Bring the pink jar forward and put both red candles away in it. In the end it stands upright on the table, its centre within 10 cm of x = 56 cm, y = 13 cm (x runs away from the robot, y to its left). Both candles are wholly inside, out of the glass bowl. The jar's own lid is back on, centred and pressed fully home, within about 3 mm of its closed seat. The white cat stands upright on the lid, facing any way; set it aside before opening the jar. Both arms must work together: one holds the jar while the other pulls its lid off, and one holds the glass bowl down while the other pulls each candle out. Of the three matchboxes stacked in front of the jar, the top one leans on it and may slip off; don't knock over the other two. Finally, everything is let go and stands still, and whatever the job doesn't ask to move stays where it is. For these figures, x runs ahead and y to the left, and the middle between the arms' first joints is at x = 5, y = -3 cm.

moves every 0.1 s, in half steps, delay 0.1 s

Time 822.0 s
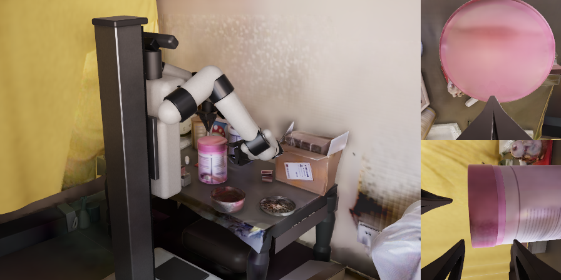C520 R518682728429513569510599492048e540633624 L497669748501600501437501422000e420583723

R499500496 L518552481
R497498500 L504550489
L498534491
R497498500 L497520500
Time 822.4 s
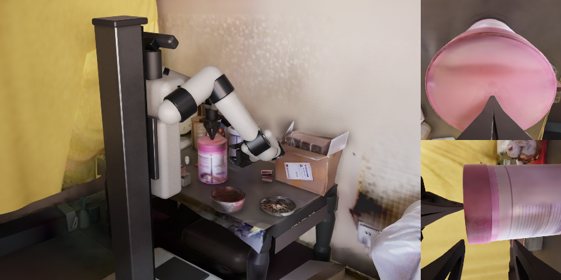C520 R519683727429514569510599491048e540633624 L500677744501600499437500422000e424588724

R497498500 L497520503
L496524501
L494528499
L493526498
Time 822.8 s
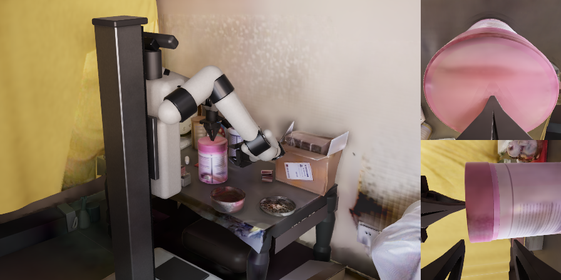C520 R519683727429513569510599491048e540633624 L501678744502600500437501422000e424589724

L492520496
L492518496
L492518496
L491488502
L486458509
L486442511
L490446539503500500540
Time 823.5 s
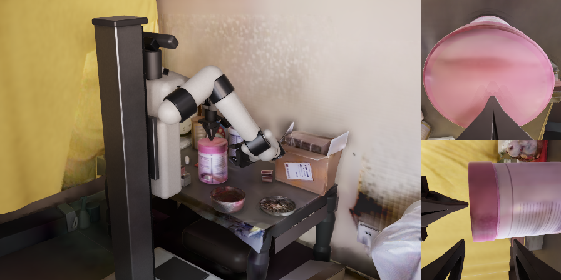C520 R519683727429513569510599491048e540633624 L499676745501600500437501422000e423588724

L493466558500502500540
L493480555500500500540
L490494560503496500533
L492506563501498502519
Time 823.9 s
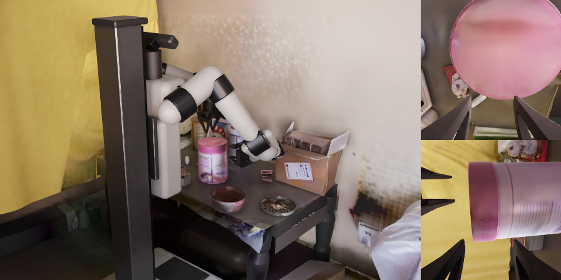C520 R519683727429513569510599491048e540633624 L497670755500600500437500422048e422584724

L494508553500498500508
L493526542498496501500
L494538543498494501500
L492542548500492500500
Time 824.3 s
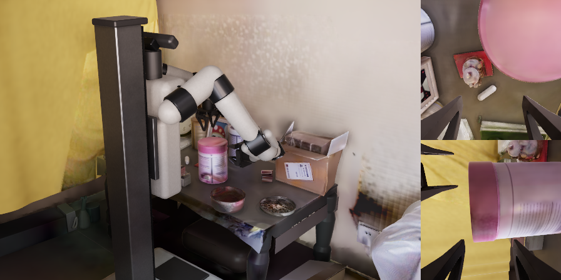C520 R518683727429513569510599491048e540633624 L496672766500600501439501421061e424587724

L491548543499492498500
L496552542499492498500
L496554537498490501500
L499538521498494501500
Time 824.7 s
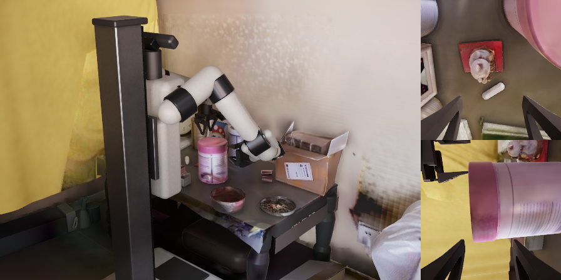C520 R518683727429513569510599491048e540633624 L493681777500600501445501416061e428594725

L504530515499496498500
L505524519
L501526520502496499500
L500524513
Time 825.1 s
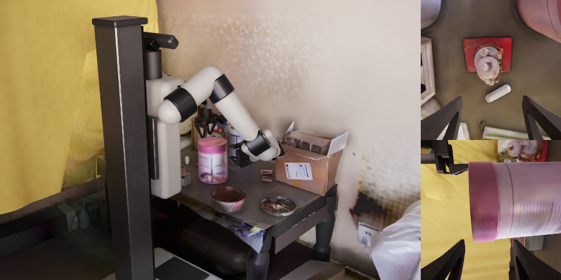C520 R518683727429513569510599491048e540633624 L492687782500600500448500414061e433598724

L503520507500498500500
L503514510
L503510507502498499500
L504510505
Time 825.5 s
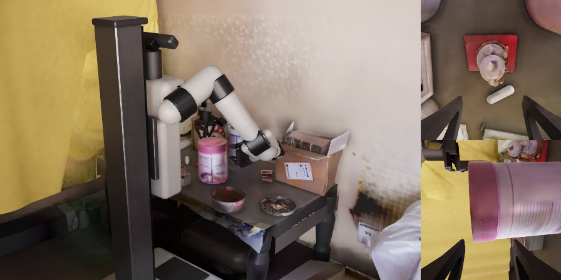C520 R518683727429513569510599491048e540633624 L492691784500600500450500413061e436601724

L502508506
L503508507502498499500
L503508507
L504508505
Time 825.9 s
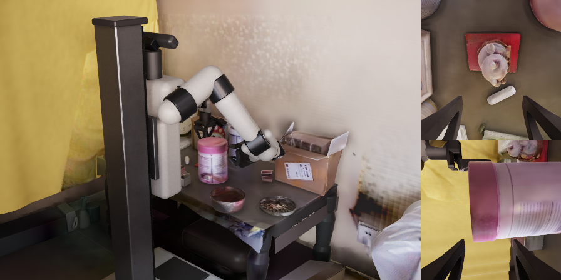C520 R518683727429513569510599491048e540633624 L492692785500600500451500413061e437602724

L504504502
L504502499
hold
hold
hold
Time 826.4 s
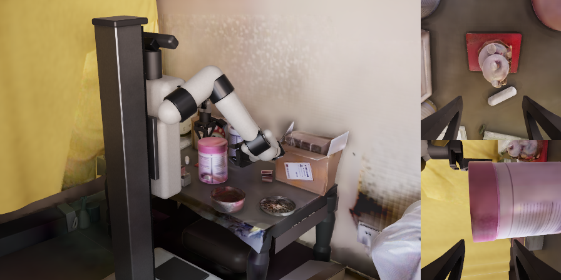C520 R518683727429513569510599491048e540633624 L492693785500600500451500413061e438603724

hold
hold
L502528493
L501558486
